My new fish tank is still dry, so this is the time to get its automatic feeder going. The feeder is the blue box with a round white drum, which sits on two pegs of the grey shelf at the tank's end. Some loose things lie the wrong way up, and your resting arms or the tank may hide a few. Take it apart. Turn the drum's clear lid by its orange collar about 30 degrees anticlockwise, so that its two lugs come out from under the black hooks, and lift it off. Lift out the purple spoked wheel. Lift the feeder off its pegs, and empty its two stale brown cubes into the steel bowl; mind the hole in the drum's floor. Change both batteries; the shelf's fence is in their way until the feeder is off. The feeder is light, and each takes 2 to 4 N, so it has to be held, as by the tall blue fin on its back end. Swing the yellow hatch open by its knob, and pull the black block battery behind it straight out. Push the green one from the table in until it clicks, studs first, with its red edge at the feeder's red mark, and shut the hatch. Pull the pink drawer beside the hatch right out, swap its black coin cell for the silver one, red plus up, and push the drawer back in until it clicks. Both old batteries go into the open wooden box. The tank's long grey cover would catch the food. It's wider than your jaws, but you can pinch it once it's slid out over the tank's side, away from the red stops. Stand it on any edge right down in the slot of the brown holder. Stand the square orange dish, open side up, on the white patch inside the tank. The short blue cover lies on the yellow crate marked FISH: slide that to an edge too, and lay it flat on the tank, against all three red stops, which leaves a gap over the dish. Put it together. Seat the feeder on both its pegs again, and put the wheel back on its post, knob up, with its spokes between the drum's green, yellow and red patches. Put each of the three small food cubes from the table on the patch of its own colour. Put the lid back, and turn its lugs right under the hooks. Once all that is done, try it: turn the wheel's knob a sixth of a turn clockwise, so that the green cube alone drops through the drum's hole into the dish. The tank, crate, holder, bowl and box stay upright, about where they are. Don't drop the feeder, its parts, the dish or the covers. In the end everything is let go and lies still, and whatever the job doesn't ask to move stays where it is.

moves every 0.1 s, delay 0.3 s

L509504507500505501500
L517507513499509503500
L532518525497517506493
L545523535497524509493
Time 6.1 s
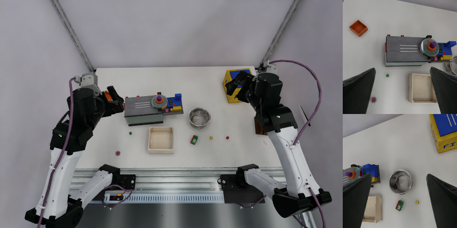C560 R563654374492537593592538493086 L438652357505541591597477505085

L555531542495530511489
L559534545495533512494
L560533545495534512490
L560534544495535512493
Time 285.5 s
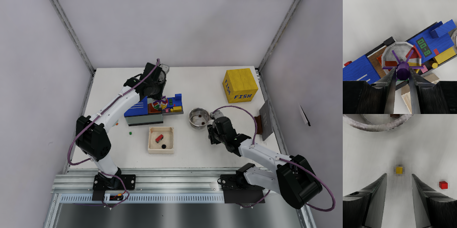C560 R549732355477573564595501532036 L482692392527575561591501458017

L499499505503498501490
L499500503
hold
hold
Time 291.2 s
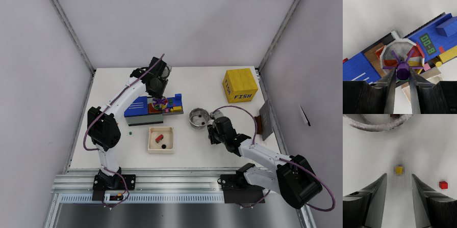C560 R549732355477573564595501532036 L481697393520586546591501459018

L505485509507500496490
L505485509507500496490
L505486509506500497490
L504487507506500497490
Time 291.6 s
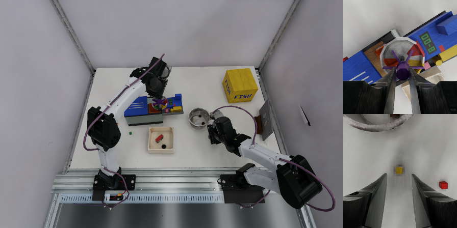C560 R549732355477573564595501532036 L481697392520587546591501459018

L503489505505500497490
L502493502503500498490
L501497500
L499502498
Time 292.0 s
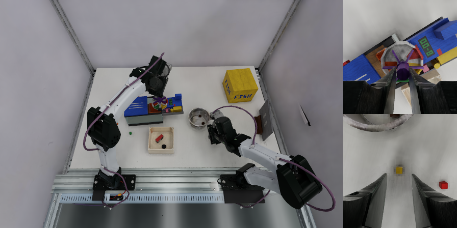C560 R549732355477573564595501532036 L482695394522584549591500459018

L499505498
L499505498
L499505498
L499505498
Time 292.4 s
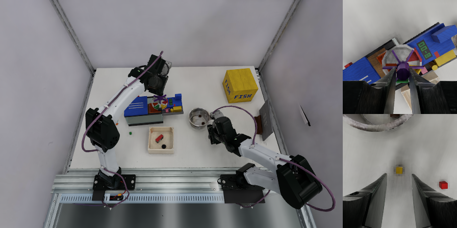C560 R549732355477573564595501532036 L483692395523582552591500459018

L499505498
L499504498
L499504498
L499503499
L499503499
L500502499
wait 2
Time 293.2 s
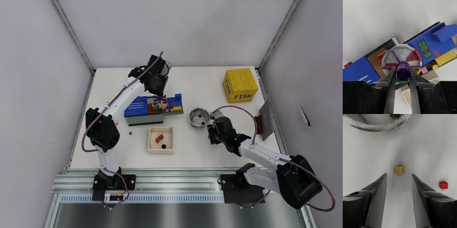C560 R549732355477573564595501532036 L483693395523583551591500459018

L499505499498500501490
L498508499
L497510499497500501490
L497512499497499501490
L498512501
L499512500
L499512501
L500507503
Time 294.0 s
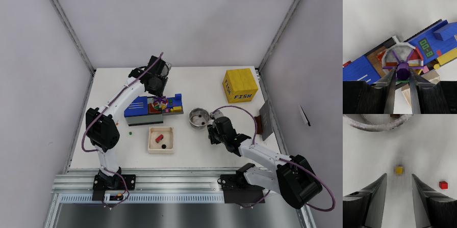C560 R549732355477573564595501532036 L482695394522584550591500459018

L501503504
L500503502
L500502501
hold
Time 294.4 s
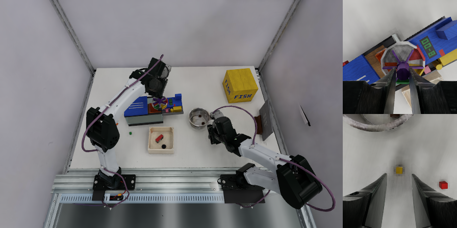C560 R549732355477573564595501532036 L482697394522584549591500459018

hold
L501502503
L502502505
L504502507502500499490
L505502509504500498490
L504503508507500496490
L503504506510500495490
L502499503511500495490
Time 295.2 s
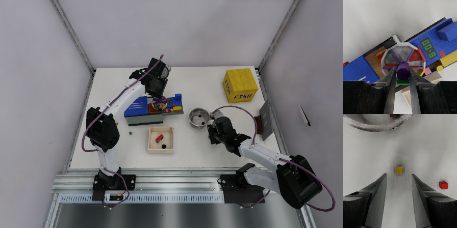C560 R549732355477573564595501532036 L482698395522584550591500459018

L501498501510500495490
L502498502507500497490
L502499501505500498490
L501499500504500498490
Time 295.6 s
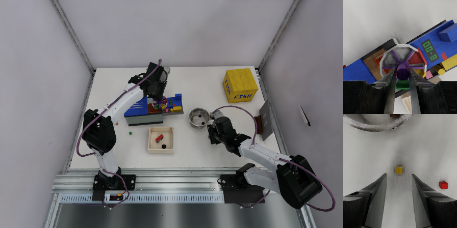C560 R549732355477573564595501532036 L482700394525580555591500459018

L501500498504500499490
L500501497503500499490
L500501497
L500501498
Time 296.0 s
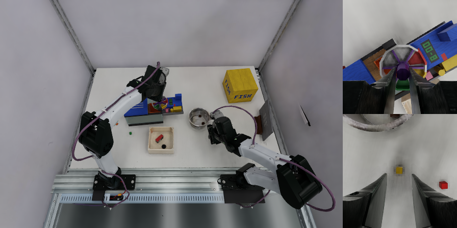C560 R549732355477573564595501532036 L481700394527576559591499459018

L501501498
L501501498
L501501498
L501501498
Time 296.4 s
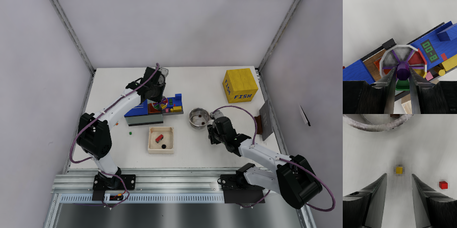C560 R549732355477573564595501532036 L481700394528575560591499459018

hold
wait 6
R499504504501501500500 L499501499500500500523
R497508508503502501500 L499501499500500500523
R497513507502503501500 L499501499499500500521
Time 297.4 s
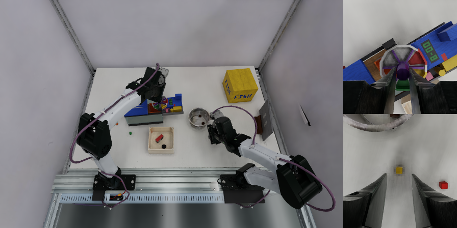C560 R549732355477573564595501532036 L481700394527575560591500459018

R499518505501504500500 L501496501
R501518501500504500500 L502494502
R502516500500504500500 L503494502
R501512499500503500500 L503490502
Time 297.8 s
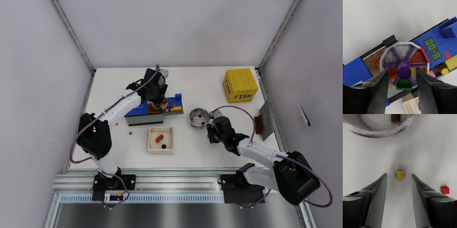C560 R548734357477572565595501532036 L480702393526576559592500460039

R502509499 L502487503
R502508498 L502485503
R502509496 L502485502
R503510495498503499500 L502486501
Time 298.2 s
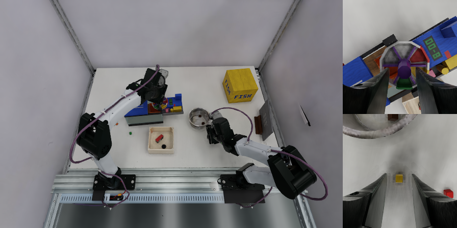C560 R548737357478573565595501530036 L480702393526576559592500460039

R503510495498503499500 L501488501
R503509495498502499500 L501491501
R502508495 L501494501
R502508495 L502495500
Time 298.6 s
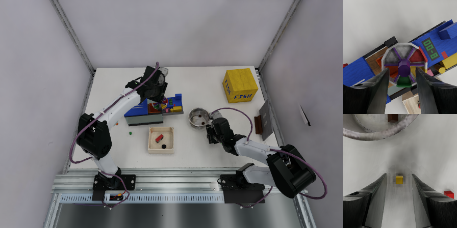C560 R548738357478572566595502530036 L481698393526576560592500460039

R502508495 L502495501
R502507496 L502494502
R501504497 L502495502
L502496501
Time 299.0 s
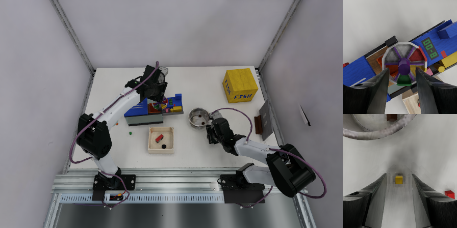C560 R548738357479573565596502529036 L480698393526576559592500460039

L502499500
hold
hold
R500500500500500500464 L500495499
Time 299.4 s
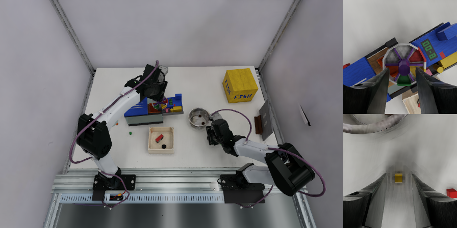C560 R549740356480573565596501528036 L481696394526575560592500460039

R500500500500500500464 L499491498499501501500
R500500500500500500477 L499489497
R500500500500500500490 L499490497
R500500500500500500490 L498495497
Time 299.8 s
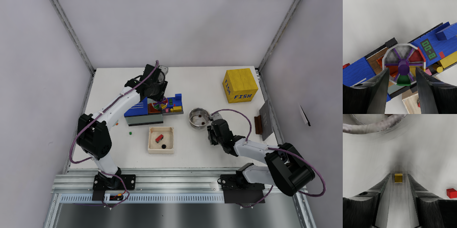C560 R549740356480573565596501528017 L481696394526575560592500460039

R500500500500500500490 L498497497499500501500
L499496499
L500496500
L500496501
